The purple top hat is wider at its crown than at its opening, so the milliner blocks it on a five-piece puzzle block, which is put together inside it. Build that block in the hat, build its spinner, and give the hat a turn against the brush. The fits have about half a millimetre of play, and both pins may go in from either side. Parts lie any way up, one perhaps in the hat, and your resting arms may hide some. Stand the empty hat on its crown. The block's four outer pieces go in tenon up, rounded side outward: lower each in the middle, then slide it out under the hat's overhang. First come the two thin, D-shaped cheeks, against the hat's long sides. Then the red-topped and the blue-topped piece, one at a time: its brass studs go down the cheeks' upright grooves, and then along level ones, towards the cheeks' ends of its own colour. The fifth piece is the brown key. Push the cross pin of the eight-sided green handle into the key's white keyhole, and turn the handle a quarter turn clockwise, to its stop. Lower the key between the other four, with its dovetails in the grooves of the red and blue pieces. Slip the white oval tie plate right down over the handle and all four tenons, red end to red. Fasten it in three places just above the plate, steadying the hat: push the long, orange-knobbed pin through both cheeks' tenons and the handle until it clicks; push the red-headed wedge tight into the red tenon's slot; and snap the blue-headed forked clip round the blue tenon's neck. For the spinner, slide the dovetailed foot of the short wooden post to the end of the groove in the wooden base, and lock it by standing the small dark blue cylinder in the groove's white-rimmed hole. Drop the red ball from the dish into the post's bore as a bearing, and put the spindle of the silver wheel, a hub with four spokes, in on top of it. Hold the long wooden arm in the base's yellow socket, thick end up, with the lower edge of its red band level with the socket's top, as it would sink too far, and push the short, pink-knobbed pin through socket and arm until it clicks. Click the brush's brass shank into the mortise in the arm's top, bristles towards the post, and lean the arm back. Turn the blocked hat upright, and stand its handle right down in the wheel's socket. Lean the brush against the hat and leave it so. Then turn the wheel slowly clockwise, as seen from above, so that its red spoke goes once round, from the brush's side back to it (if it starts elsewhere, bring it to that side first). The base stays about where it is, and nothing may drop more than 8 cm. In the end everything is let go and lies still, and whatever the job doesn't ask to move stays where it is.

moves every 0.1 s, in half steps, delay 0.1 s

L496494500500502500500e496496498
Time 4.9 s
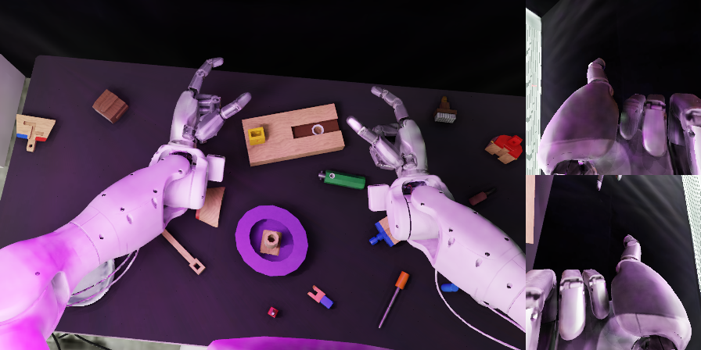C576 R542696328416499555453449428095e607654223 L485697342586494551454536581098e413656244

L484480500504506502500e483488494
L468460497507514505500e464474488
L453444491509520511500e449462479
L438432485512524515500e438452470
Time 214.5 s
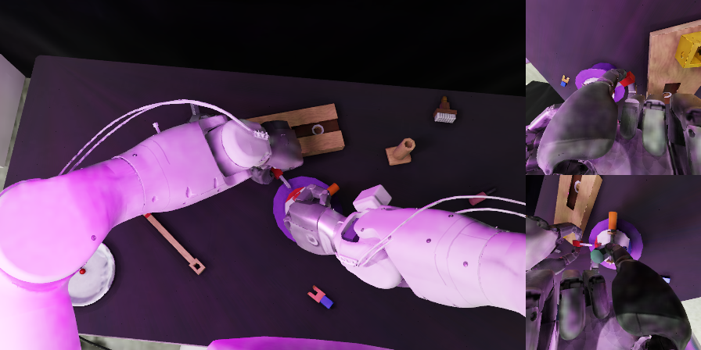C576 R521708288509577563599501485024e573594242 L504721307491599492578512562013e436621262

R500500500
hold
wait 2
L504498496500500504490
L505496491499500508490
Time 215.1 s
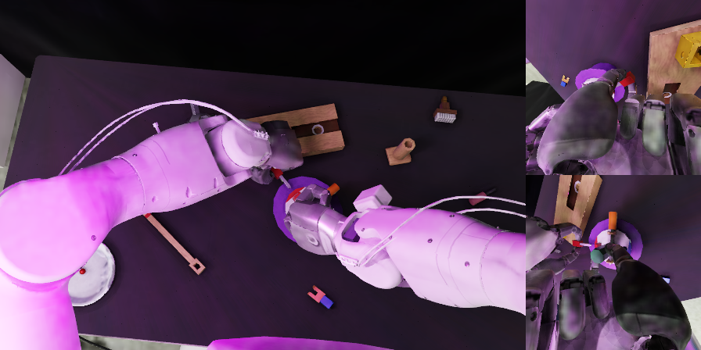C576 R521708288509577563599500485024e574594242 L504721307491599492578512562013e436621262

L503498494499500506490
L504500496
L506500495
L505500493
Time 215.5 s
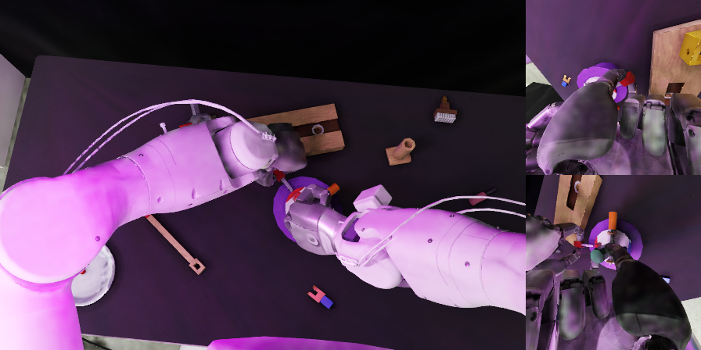C576 R521708288509577563599500485024e574594242 L505720306487599492577515561013e437620262

L504500496
L502500498
L504500496
L506500495
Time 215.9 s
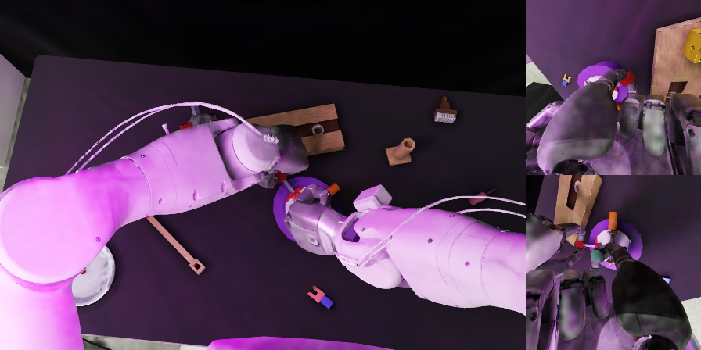C576 R521708288509577563599500485024e574594242 L505720305487599492577515561013e437620262

L504500496
L504500496
L504500496
L504500496
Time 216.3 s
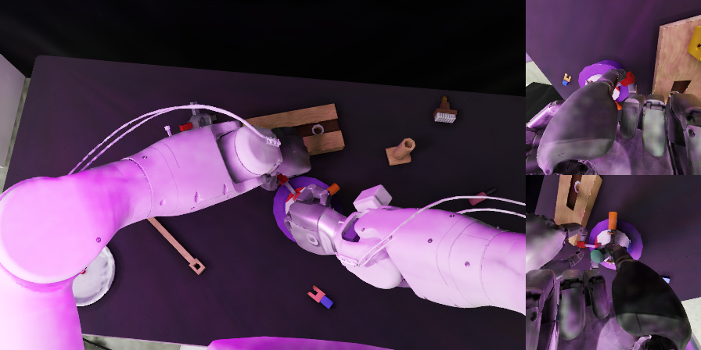C576 R521708288509577563599500485024e574594242 L506720303487599492577515561013e438620262

L504500498
L504500498
L504500496
L503502494
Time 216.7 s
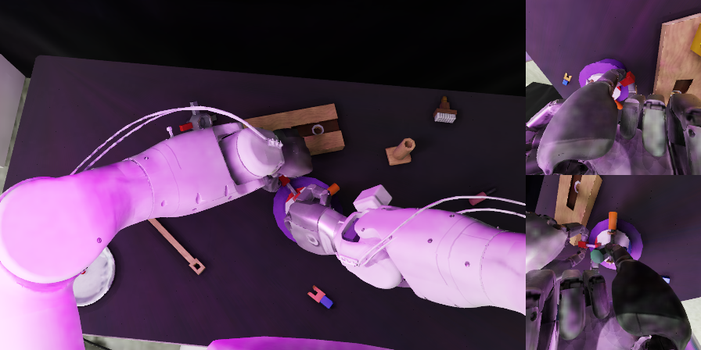C576 R521708288509577563599500485024e574594242 L507720303487599492577515561013e438620262

L504500496
hold
hold
hold
